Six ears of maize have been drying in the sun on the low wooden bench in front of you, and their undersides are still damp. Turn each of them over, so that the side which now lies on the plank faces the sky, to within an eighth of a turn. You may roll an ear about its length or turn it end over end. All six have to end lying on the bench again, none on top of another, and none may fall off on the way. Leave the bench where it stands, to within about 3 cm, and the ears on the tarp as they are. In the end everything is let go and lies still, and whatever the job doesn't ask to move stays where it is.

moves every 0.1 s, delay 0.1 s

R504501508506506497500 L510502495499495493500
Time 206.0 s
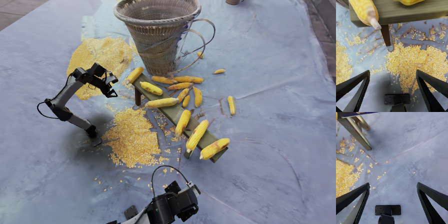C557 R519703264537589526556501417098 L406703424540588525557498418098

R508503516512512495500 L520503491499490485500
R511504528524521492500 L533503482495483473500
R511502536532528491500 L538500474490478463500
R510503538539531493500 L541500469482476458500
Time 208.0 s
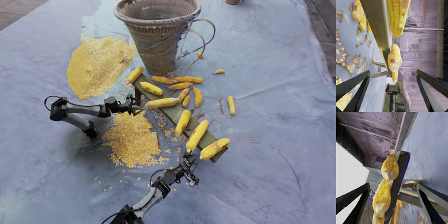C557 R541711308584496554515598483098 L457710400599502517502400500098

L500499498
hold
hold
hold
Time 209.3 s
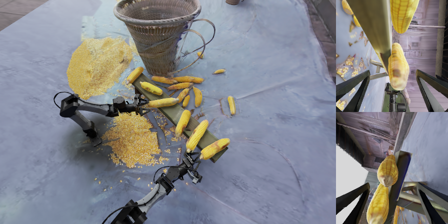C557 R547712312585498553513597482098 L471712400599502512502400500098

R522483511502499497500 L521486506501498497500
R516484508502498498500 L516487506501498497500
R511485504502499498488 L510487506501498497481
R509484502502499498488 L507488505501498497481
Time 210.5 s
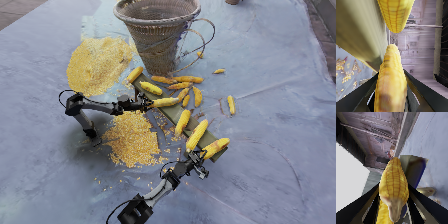C557 R554708316584495554516598484048 L478709401599499512499400499041

R501499500500500500460 L500501502500499500460
R501500500500500500460 L500501502500499500460
hold
R500496500 L500497501
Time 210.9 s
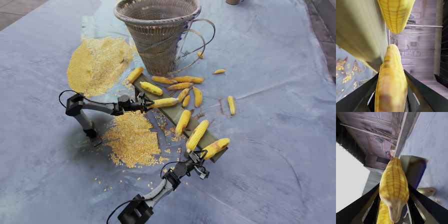C557 R554708316584495554516598484048 L478709401599499512499400499041

R500492500 L500493501
R500488499488499492490 L500489500513497502490
R499485498477497485490 L500486498527496503490
R498483496460494472490 L499484498547492506490
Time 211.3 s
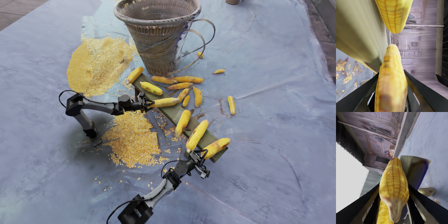C557 R555707317583497556519595477048 L479708401599500513501400492041

R498481495447492462490 L497483498562490509490
R497482494440491454490 L496482499572489512490
R496482494437491449490 L495481501577488513490
R497484492437491445490 L494481503579487515490
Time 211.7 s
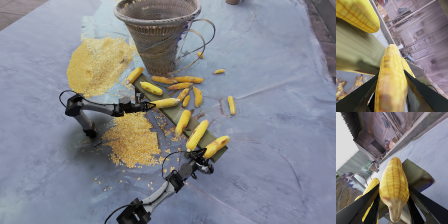C557 R555705318574503567553559439048 L481707397598501518513424436041

R498485490438491442490 L494482505579485516490
R500486488440492439490 L494482507579484518490
R502485486442492437490 L494482508579483519490
R503484485444492435490 L495482507578484521490
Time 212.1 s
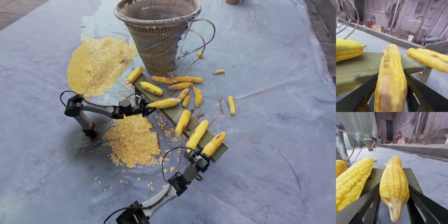C557 R554706318565509576576484437048 L480708396596502528528492404041

R505484484446492434490 L496483505577485522490
R506485484448492431490 L497484504576485524490
R507485484449492430490 L497485505575485526490
R507486486451491429490 L497486504574484528490
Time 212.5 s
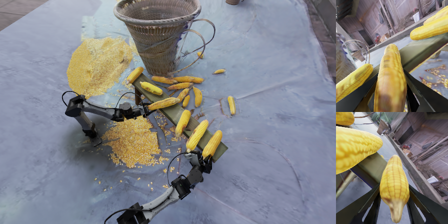C557 R555707315559512580552419474048 L481708396593500538529565430041

R507487488453489428490 L497488505573483529490
R506491491460490436490 L496490506563485526490
R504494495466491444490 L496492506554486523490
R503494496478495462490 L495492508535489515490
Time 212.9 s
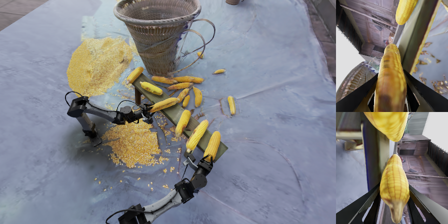C557 R557706312554511583495401516048 L481709395589496546511599488041

R504495496487498476490 L495492508521492508490
R504496496494501487490 L495491508510495503490
R504496496497502492490 L496491507505496500490
R505496495499503495490 L496491507502497499490
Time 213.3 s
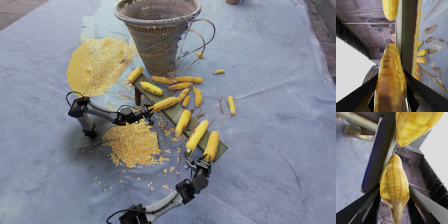C557 R557706312552510585477406525048 L481709395587495549503600505041

R505496495500503496490 L496490506502497498490
R505496496500503497490 L497491505
R503497496500503498490 L497491504
R501496498 L499491502499501497490
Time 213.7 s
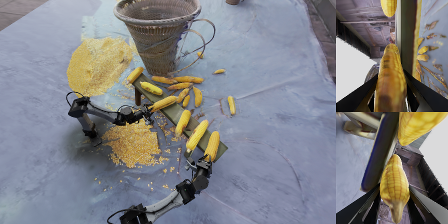C557 R558706312553509584474407527048 L480709397585495552501600508041

R500497499 L500492500499502497490
R498497500 L500492499499502497490
R496497501 L500492498499502497490
R496497502 L500492497499502497490
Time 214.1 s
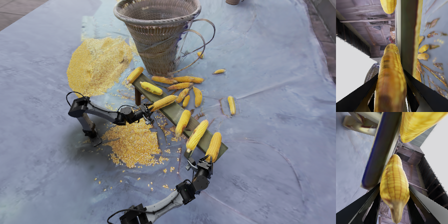C557 R559706311556509583475407527048 L480709398585495553501600508041

R496497502 L500492497499502497490
R496497502 L500493497499502498490
R496497501 L500493498
R497497501 L499493498
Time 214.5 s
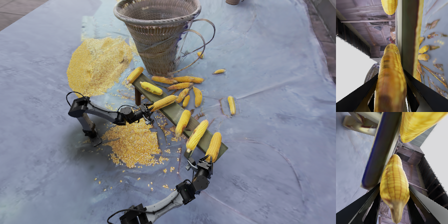C557 R559706311556509583475407527048 L480708397586495551502600507041

R497498501 L499494499
R497498501 L499494500
R497498501 L499494500
R497498501 L499495500
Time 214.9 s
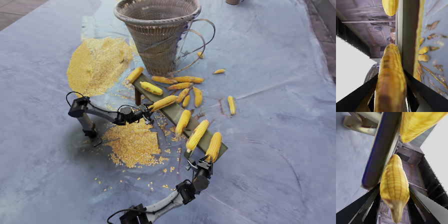C557 R559706311556509583475407527048 L480708397586494551503600507041

R497498501 L499497500
R498498500
R498498500
R498498500
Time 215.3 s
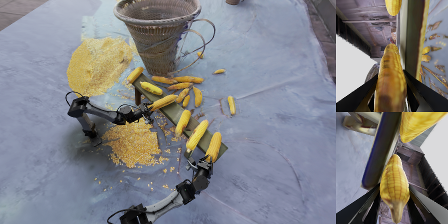C557 R559706311556509583475407527048 L480706397586494551504600507041

R498498500
R499498500
hold
hold
hold
